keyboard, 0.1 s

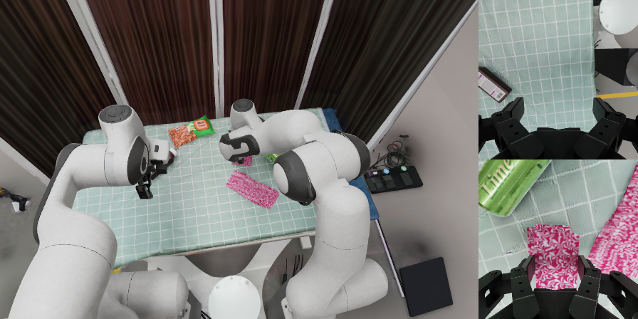R 28 1068 683, 2 100 3, -12 3 -99, 53. L -264 825 420, 0 100 -1, 6 -1 -100, 85. Camera 1126, 1 85 53, 100 -2 0

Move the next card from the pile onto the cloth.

R> f1
